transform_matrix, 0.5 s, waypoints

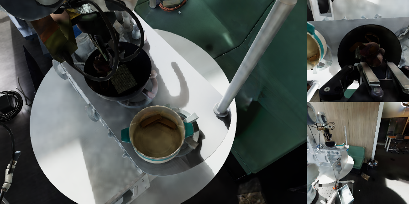R 674 116 378, 4 -1 -100, 26 97 0, 36. Camera 487 -178 805, 34 30 -89, 64 -77 -1
matrix: -0.965 0.261 0.035 0.674 0.261 0.965 -0.007 0.116 -0.036 0.003 -0.999 0.378; gripper: 0.036

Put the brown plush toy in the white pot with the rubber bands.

matrix: -0.620 0.784 0.025 0.642 0.784 0.621 -0.031 -0.013 -0.039 0.000 -0.999 0.384; gripper: 0.000
